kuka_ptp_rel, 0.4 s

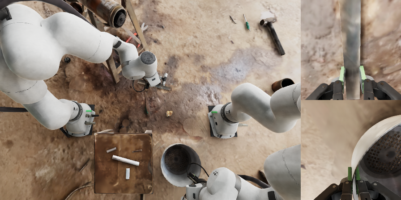R joints 139 1 9 -150 1 149 10, -363 -246 86, 1 -3 -100, 66 75 -1, 9. L joints -40 22 -22 -135 20 154 26, 216 20 14, -1 1 -100, -98 22 1, 32. Camera -94 -1 917, 20 1 -98, 1 -100 -1

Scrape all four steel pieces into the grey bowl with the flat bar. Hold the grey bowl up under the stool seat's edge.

R: PTP_REL {A1 0.11, A2 -5.05, A3 0.01, A4 0.87, A5 1.00, A6 -5.84, A7 -0.76}
R: GRIP(0.2)
L: PTP_REL {A1 3.57, A2 -4.90, A3 -4.23, A4 -0.79, A5 -3.66, A6 -3.96, A7 2.69}
L: GRIP(0.4)
